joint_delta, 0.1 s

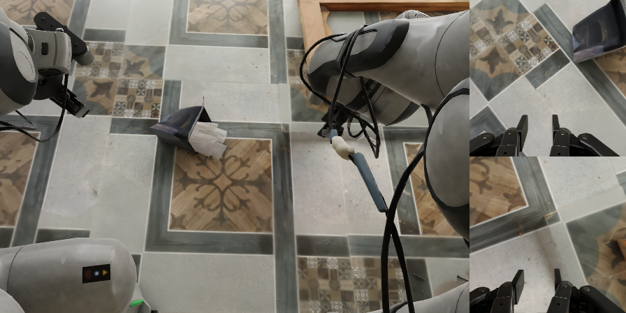R joints 8 10 -1 -141 23 150 -94, 475 -162 93, 0 19 -98, 99 -16 -3, 41. L joints 19 -28 6 -164 -11 143 62, 350 370 202, 18 -10 -98, -50 -87 0, 33. Camera 3 -2 862, 41 5 -91, 18 -98 3

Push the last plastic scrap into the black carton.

R407535483516616511350502 L500500500500500500500499
